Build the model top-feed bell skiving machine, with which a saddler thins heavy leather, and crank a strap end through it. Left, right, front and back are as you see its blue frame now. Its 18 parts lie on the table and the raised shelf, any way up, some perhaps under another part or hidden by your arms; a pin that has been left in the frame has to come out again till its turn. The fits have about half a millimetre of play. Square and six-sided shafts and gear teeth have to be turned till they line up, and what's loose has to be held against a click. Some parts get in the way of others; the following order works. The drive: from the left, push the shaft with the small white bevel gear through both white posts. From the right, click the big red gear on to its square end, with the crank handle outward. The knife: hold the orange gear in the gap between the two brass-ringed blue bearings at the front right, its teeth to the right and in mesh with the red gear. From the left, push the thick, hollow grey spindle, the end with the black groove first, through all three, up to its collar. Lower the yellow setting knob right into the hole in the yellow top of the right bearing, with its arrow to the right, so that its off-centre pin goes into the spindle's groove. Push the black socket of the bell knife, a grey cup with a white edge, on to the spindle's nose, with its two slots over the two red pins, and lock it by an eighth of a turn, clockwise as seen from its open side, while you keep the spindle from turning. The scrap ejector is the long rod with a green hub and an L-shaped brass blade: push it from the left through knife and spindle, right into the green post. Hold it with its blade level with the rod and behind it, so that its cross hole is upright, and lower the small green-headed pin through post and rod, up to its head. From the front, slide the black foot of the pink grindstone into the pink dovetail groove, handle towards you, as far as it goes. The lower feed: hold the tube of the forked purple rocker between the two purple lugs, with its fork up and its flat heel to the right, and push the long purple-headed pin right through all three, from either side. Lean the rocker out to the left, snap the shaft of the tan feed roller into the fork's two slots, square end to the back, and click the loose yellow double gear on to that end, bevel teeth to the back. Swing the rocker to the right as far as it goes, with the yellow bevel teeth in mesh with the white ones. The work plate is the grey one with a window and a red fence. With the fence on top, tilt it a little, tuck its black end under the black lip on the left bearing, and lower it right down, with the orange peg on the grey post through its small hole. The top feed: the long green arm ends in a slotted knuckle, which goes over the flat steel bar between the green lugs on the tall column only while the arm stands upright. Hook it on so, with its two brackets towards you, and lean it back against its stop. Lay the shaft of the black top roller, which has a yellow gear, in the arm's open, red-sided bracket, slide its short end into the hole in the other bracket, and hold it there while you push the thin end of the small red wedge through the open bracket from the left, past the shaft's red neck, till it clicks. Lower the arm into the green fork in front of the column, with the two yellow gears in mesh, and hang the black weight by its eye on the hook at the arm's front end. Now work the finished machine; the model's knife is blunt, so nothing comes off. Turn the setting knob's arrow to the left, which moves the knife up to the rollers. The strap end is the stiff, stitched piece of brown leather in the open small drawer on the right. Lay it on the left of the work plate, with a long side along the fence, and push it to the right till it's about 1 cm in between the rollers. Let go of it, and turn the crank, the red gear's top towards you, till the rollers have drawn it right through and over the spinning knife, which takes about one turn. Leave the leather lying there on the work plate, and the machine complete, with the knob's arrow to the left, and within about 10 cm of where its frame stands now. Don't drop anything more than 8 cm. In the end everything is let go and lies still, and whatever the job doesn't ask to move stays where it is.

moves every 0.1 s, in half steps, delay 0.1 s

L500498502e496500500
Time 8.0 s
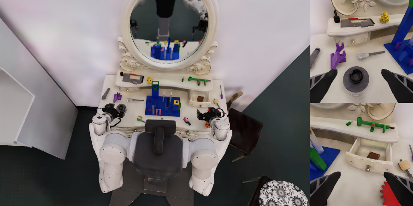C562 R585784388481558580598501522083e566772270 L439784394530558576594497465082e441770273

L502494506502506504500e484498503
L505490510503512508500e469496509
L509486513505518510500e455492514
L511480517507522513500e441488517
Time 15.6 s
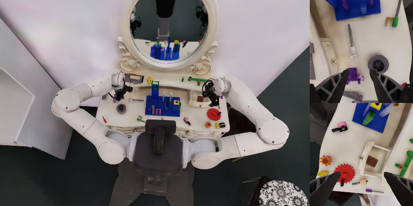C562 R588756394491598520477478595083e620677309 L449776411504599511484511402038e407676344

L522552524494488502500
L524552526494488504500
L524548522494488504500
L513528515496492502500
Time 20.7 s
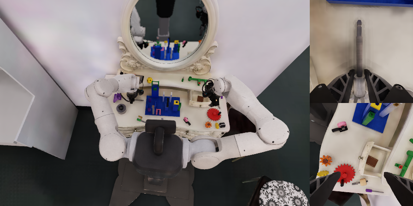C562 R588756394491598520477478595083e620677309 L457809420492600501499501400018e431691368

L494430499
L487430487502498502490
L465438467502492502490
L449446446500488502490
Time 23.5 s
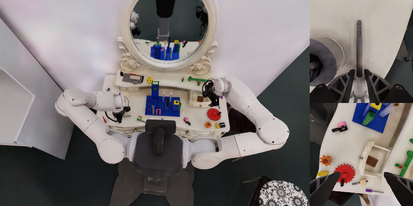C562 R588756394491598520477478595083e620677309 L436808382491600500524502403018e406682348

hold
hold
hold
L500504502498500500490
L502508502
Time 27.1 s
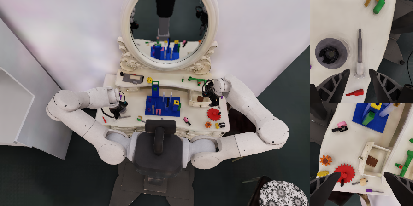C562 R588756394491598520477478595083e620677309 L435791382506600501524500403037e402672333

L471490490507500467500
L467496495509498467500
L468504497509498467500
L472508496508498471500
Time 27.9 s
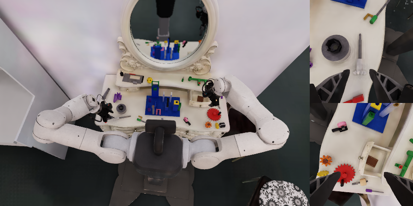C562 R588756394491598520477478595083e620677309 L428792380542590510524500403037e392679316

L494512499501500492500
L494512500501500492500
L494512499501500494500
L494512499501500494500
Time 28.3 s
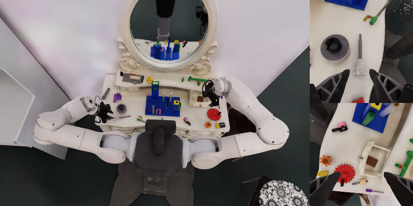C562 R588756394491598520477478595083e620677309 L427794380547587511523500403037e391682316

L496510498
L496506498
L498504498
L498502498
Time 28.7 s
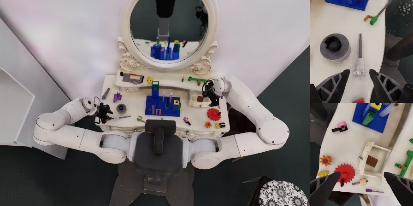C562 R588756394491598520477478595083e620677309 L427795380549587512524500403037e390684316

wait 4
L508520501502500498500
L518536503504500498500
L522538502504498498500
L512520503
L512516501
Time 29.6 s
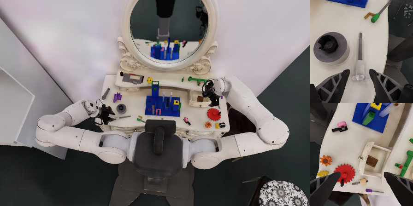C562 R588756394491598520477478595083e620677309 L430801380550586514524502403037e388690316

L510518503
L510518503
L506512503502500498500
L504510504
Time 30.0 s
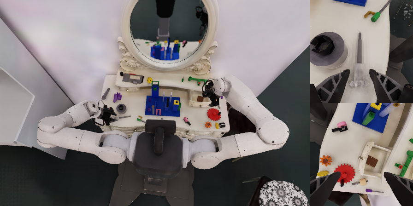C562 R588756394491598520477478595083e620677309 L432804381550585514524502403037e387694316

L504510502
L504510502
L504510502
L504510502
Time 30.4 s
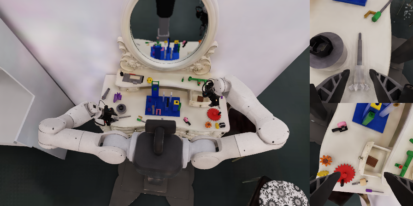C562 R588756394491598520477478595083e620677309 L433806381551585515524502403037e386697315

L504508502
L502506500
L500502500
L500502500500500502463
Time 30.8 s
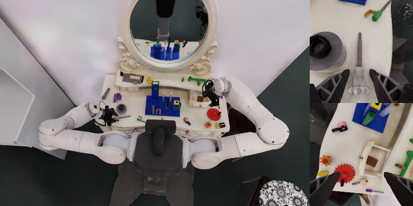C562 R588756394491598520477478595083e620677309 L433807381551585515524502403037e386699315

L500500500500500502463
L502500500500500500476
L502500500500500500483
L502500500500498500483
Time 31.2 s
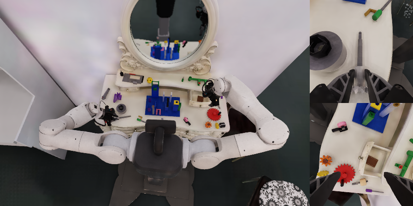C562 R588756394491598520477478595083e620677309 L433807381550585515524503403018e386698315

L500500500500498500483
hold
hold
hold
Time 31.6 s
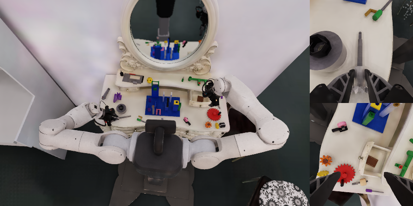C562 R588756394491598520477478595083e620677309 L433807381550585515524503403018e387696315

hold
L500474500
L500448502
L511432511506504500490
L521434510508504499490
L544432522518506501490
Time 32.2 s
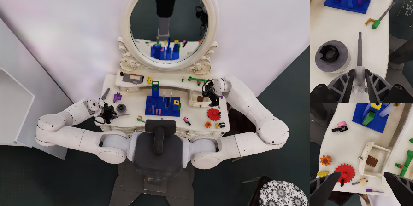C562 R588756394491598520477478595083e620677309 L434797382550585516524504403018e389687316

L561432535526508500490
L571432536528510498490
L567432539528510500490
L567430539530510502490
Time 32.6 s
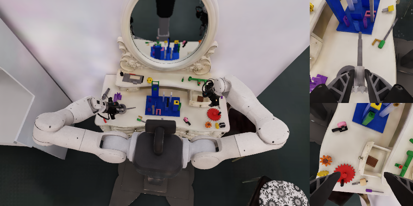C562 R588756394491598520477478595083e620677309 L447782390551580530519524405018e391680314

L569430538530510502490
L544460520516508499490
L516486505504504500490e496508496
hold
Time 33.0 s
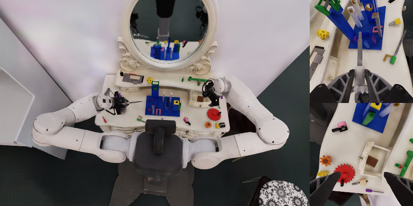C562 R588756394491598520477478595083e620677309 L455774395552577537514535408018e391678313

hold
hold
hold
L496502504502500500490e496506496
L487506513508498499490e489522491
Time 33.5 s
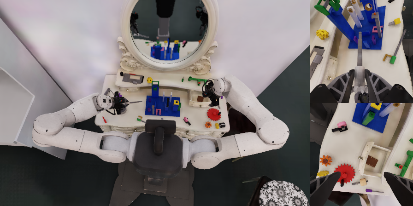C562 R588756394491598520477478595083e620677309 L455773395552576538514536408018e390681312

L476514524514494501490e483540483
L473522534520492502490e478560480
L479528540526494502490e476578482
L497532542528496502490e479592490
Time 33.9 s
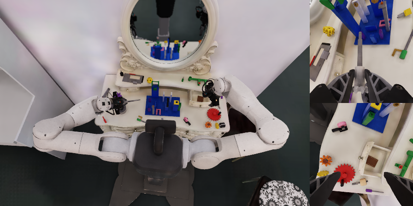C562 R588756394491598520477478595083e620677309 L451778401550571550516549414018e387692310

L520532547530500502490e486600501
L548528546534508501490e495602516
L574520544536512501490e504600530
L598510540536516501490e514592543
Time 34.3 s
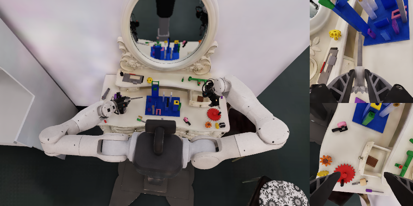C562 R588756394491598520477478595083e620677309 L460784410551558563511569428018e386711312

L611498535536520501490e520580551
L612488525534522503490e525564554
L600480518530520504490e524546550
L579482510522516500490e519530539
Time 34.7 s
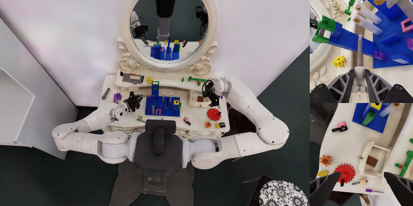C562 R588756394491598520477478595083e620677309 L483782415561543567500584446018e389725321

L547488506514510501490e512518525
L516496503506504501490e505506510
hold
hold
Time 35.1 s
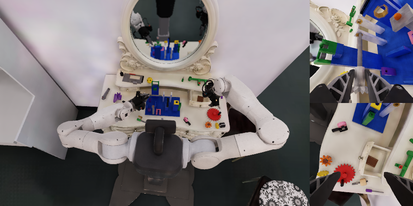C562 R588756394491598520477478595083e620677309 L489781416564539566497587451018e391729325

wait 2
L501504510
L503506516
L505506516
L503504510
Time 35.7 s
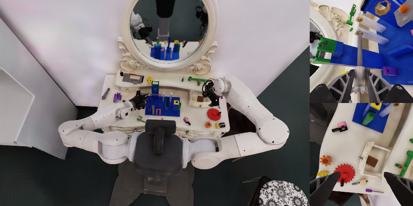C562 R588756394491598520477478595083e620677309 L489782418563539567497588452018e392730326

L503502508
L503502508
L505502510
L503504510
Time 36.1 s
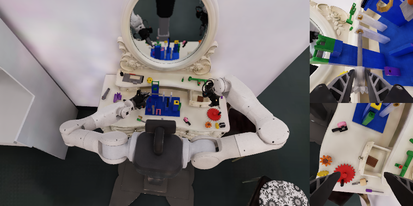C562 R588756394491598520477478595083e620677309 L490782419563539567497588452018e393731327

L503502510
L503502508
L502500504
hold
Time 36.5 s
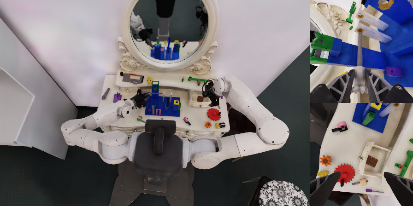C562 R588756394491598520477478595083e620677309 L490783421563539567497588452018e394732329

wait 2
L502500500496500498490
L506500500490500499490
L506500500492500499490
hold
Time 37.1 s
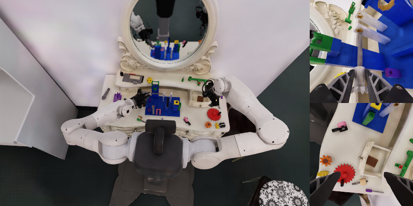C562 R588756394491598520477478595083e620677309 L491783421564541565497585448018e394732329

hold
hold
L502500498498498502490
L502498496499498506490
L504496496
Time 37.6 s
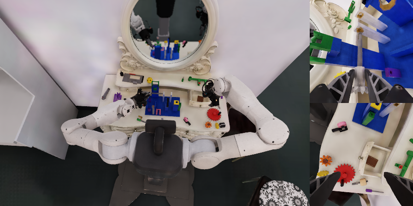C562 R588756394491598520477478595083e620677309 L491783421562543565496585447018e394732329

hold
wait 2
L502500500
L504500500
L506500500
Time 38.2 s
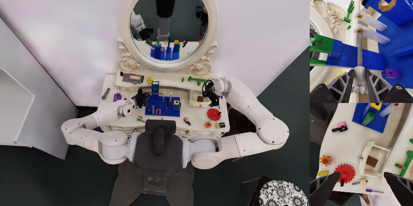C562 R588756394491598520477478595083e620677309 L491783421562544565496585447018e394732329

L508500499
L506500500
L508500497500502498490
L512500495500504496490
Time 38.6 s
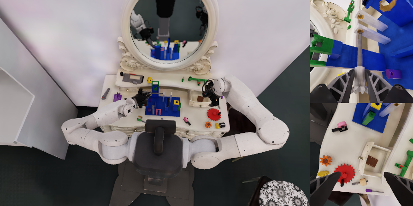C562 R588756394491598520477478595083e620677309 L492783421562543566496585448018e394732330

L514500497500504496490
L510502499
L512500499
L510500499
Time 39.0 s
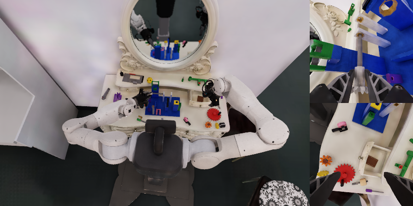C562 R588756394491598520477478595083e620677309 L494782420564543564496585448018e395733330

L510500497
L510500497
L510500499
L512500499
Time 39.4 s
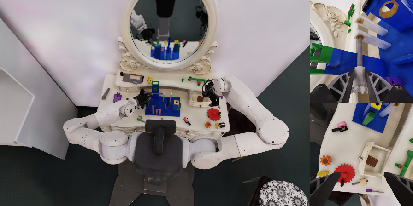C562 R588756394491598520477478595083e620677309 L496783420563543565496585447018e396733331

L512500499
L510500497
L510500497
L514498499
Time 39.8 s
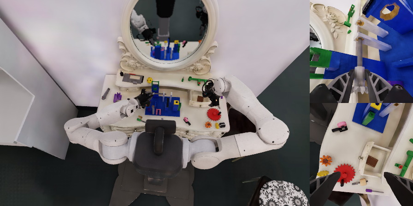C562 R588756394491598520477478595083e620677309 L497783420563542565496585448018e396734332

L512498499
L512498497
L514498497
L514498497
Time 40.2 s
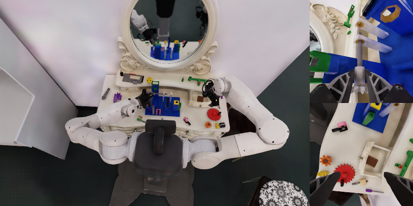C562 R588756394491598520477478595083e620677309 L499783420563543565496585447018e397735333

L514498497
L514498497
L514498497
L514498497
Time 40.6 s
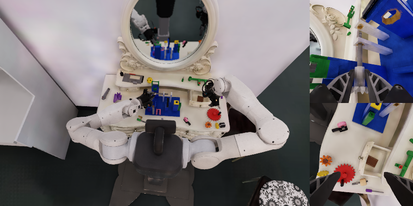C562 R588756394491598520477478595083e620677309 L501783420563543565496585447018e398736334

L514498497
L514498497
L514498497500500500490
L516498497
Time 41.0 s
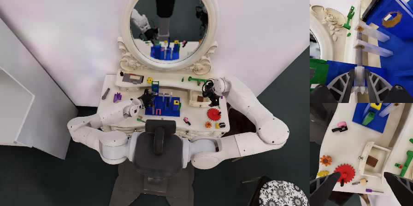C562 R588756394491598520477478595083e620677309 L503783420563543565496585447018e399737335

L514498497
L512498497
L514498497
L514498497
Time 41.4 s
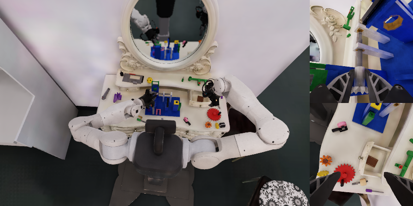C562 R588756394491598520477478595083e620677309 L504783420562543565496585447018e400738335

L512498499500500500490
L508498497
L506498498
hold
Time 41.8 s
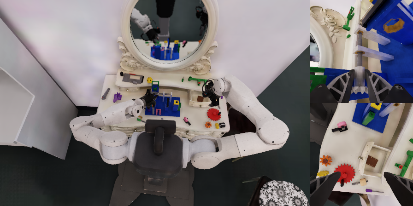C562 R588756394491598520477478595083e620677309 L506783420562543565496585447018e401738336

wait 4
L502500498500500500514
L502500500500500500508
L502500500500500500505
L496502502
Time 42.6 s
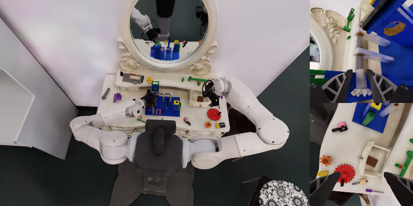C562 R588756394491598520477478595083e620677309 L507782419563543565496585447025e401738336

L494504502
L494504502
L494504502
L485496491
L477490484
L483494485
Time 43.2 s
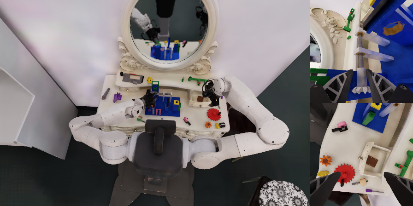C562 R588756394491598520477478595083e620677309 L505781418562543565496585448025e399737335

L487494487
L485494487
L485494489
L489496489
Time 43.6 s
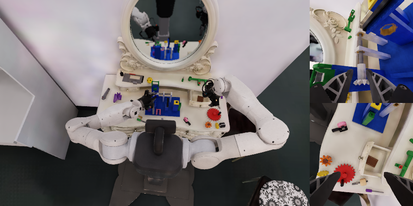C562 R588756394491598520477478595083e620677309 L502779415562543565496585448025e397735332

L489496491
L489498493
L492498495
L492498495
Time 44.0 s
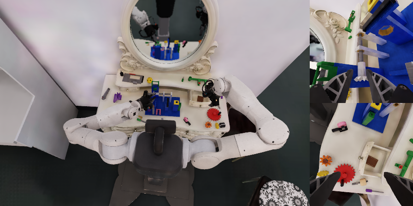C562 R588756394491598520477478595083e620677309 L501778414562543565496585448025e395733331

L490498495
L494500495
L496502498
hold
